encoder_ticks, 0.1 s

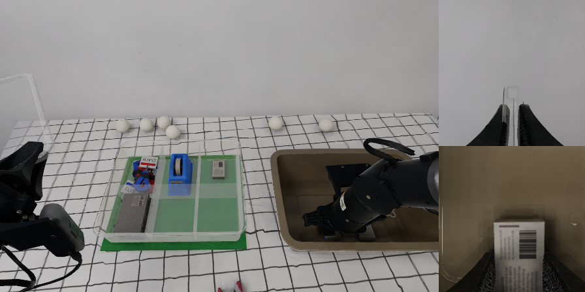R joints 24 98 -41 -12 26 30, 279 -196 18, 21 1 -98, 7 -100 1, 30. L joints 5 40 -9 19 -29 70, 267 283 270, 100 -6 0, 0 0 -100, 6. Camera 13 18 546, 69 2 -73, 0 -100 -3
2321,3162,1577,1909,2342,2387,30,2102,2503,1950,2270,1723,2850,6

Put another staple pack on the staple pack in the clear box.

2321,3148,1569,1918,2364,2378,23,2102,2503,1950,2270,1723,2850,0
